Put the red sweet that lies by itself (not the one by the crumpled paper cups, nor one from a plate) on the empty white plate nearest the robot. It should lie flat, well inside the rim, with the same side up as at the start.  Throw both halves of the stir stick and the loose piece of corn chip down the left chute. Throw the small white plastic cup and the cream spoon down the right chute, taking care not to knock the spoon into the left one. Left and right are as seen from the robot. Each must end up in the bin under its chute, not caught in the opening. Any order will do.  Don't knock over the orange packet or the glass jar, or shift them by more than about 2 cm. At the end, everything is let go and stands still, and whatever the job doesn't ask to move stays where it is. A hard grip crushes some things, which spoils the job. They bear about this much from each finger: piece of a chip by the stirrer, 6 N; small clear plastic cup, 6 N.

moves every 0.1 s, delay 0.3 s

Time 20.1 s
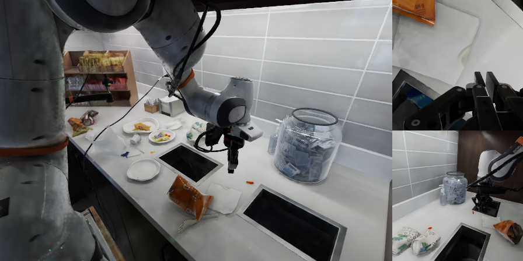C529 R538624395499600499512502599020e467488335

R541535511501506500500
R527526511501505500500
R518518511501503499500
R512512510
R509508509
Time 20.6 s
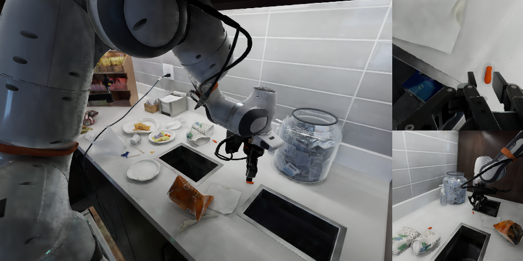C529 R553632394499600499519501598028e477495338

R508508508
R507508507
R506508507
R504507505
R503504504
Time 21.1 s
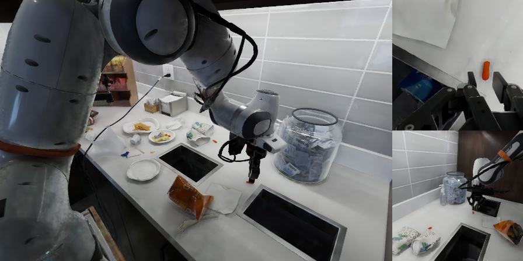C529 R555634395499600500520501598028e479498339

R501501502
hold
R499498499
R499498499
R499498499
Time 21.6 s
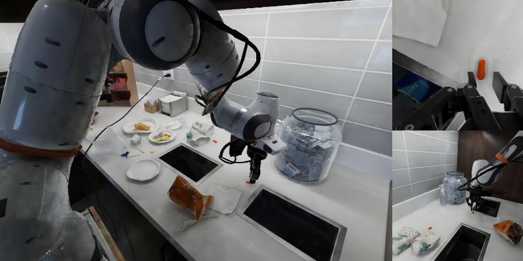C529 R557636397499600500522500598028e481499341

R499498499
R499498499
R498498499
R498498499
R498498499
R498499499
R498499499
R498499499
R498499499
R498499499
R498499499
R498500499
R498500499
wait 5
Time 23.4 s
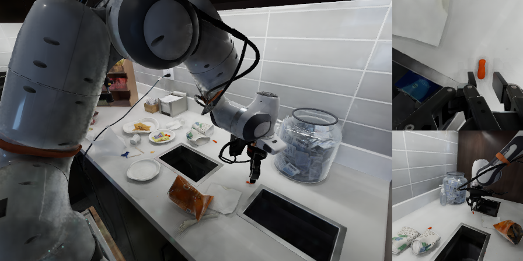C529 R557636396500600500522500598028e480499341

R501499511
R502499521
R503498534
R505499543499501501500
R506502541
R509506537
R510509524
R510510514
